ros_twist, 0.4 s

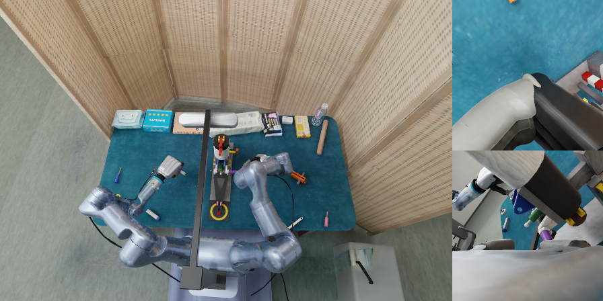R 419 -112 184, -9 93 -35, 66 -20 -72, 30, tips -10 101 119, -23 123 145, -29 85 92, -45 83 82, -60 78 70. L 404 214 132, 20 -34 -92, 79 -49 36, 17, tips -3 95 111, 16 110 141, 19 65 66, 34 65 59, 50 71 53. Camera -83 -48 1322, 46 2 -89, 5 -100 0

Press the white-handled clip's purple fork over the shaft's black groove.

right_twist: {linear: {x: -0.031, y: -0.009, z: 0.031}, angular: {x: 0.29, y: 0.10, z: -0.35}}
right_gripper: {position: 0.036}
right_thumb: {thumb_x: 0.000, thumb_y: 0.000, thumb_z: 0.000}
right_index: {index_x: 0.000, index_y: 0.000, index_z: 0.000}
right_middle: {middle_x: 0.000, middle_y: 0.000, middle_z: 0.000}
right_ring: {ring_x: 0.000, ring_y: 0.000, ring_z: 0.000}
right_little: {little_x: 0.000, little_y: 0.000, little_z: 0.000}
left_twist: {linear: {x: -0.082, y: -0.080, z: 0.051}, angular: {x: -0.40, y: -0.08, z: -0.11}}
left_gripper: {position: 0.000}
left_thumb: {thumb_x: 0.000, thumb_y: 0.000, thumb_z: 0.000}
left_index: {index_x: 0.000, index_y: 0.000, index_z: 0.000}
left_middle: {middle_x: 0.000, middle_y: 0.000, middle_z: 0.000}
left_ring: {ring_x: 0.000, ring_y: 0.000, ring_z: 0.000}
left_little: {little_x: 0.000, little_y: 0.000, little_z: 0.000}
